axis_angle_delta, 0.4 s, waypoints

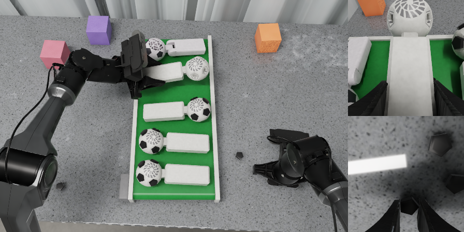R 218 -244 20, 2 1 -100, -10 -100 -1, 18. L 463 60 110, 21 -81 -55, -98 -16 -15, 44. Camera -1 0 850, 42 2 -91, 3 -100 -1

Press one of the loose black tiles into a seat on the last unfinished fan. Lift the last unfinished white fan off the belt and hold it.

right position: 0.2 0.4 2.0; rotation: 0.29 -0.94 0.20 5.0; gripper: 1.3
left position: -3.9 -0.1 4.9; rotation: 0.58 -0.77 -0.25 20.5; gripper: 0.0
